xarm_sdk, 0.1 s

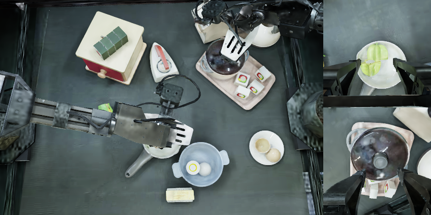R 183 -199 109, 7 6 -100, 83 -56 2, 51. L -27 5 59, 24 -4 -97, -29 -96 -4, 62. Camera -157 12 819, 25 -1 -97, -4 -100 1
right.set_servo_cartesian([183.5, -199.4, 109.1, 178.8, -5.2, 56.2])
right.set_gripper_position(692)
left.set_servo_cartesian([-26.6, 5.3, 58.9, -177.9, -14.1, -17.3])
left.set_gripper_position(850)

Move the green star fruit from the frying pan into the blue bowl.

right.set_servo_cartesian([186.4, -193.6, 116.3, 180.0, -6.3, 55.5])
right.set_gripper_position(687)
left.set_servo_cartesian([-22.1, -2.8, 69.0, -179.6, -14.5, -15.7])
